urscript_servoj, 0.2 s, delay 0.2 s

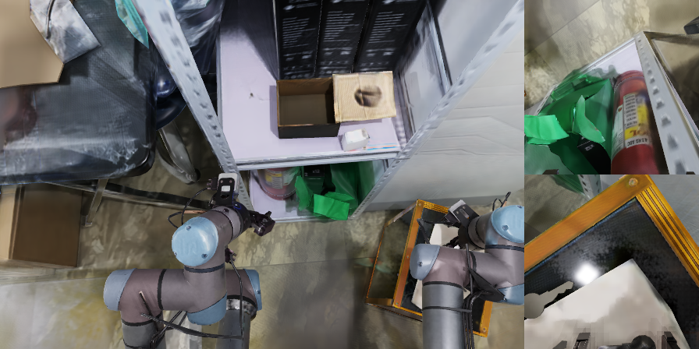R joints -69 -89 -104 -77 90 -225, 490 -261 434, 0 0 -100, 92 -39 0, 57. L joints -59 -36 -114 -95 76 29, 271 239 610, 48 -1 -88, 0 100 -1, 87. Camera 138 59 1555, 22 20 -96, 52 -85 -6
servoj([-1.1957, -1.5523, -1.8101, -1.3450, 1.5737, -3.9288]) # right
rq_move(90) # right
servoj([-1.0264, -0.6256, -1.9958, -1.6595, 1.3177, 0.4981]) # left
rq_move(1) # left

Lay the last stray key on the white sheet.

servoj([-1.1115, -1.4887, -1.8369, -1.3821, 1.5748, -4.1694]) # right
